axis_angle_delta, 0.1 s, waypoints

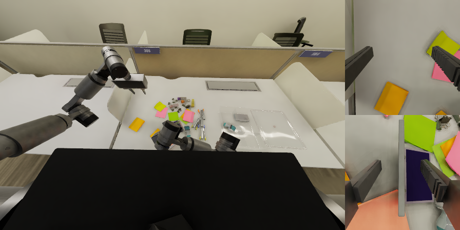R 426 19 56, 62 -6 -78, 35 -87 35, 46. L 616 232 171, 33 0 -94, 0 -100 0, 68. Base. Head 0 58. Camera 145 0 637, 54 1 -84, 2 -100 0

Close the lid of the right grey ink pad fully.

right rotation: -0.60 -0.58 -0.55 0.2; gripper: 3.8
left position: -0.1 0.0 -0.1; rotation: -0.18 0.04 0.98 0.7; gripper: 6.8
base: -0.1 0.0 -0.1
head: 0.0 -0.2
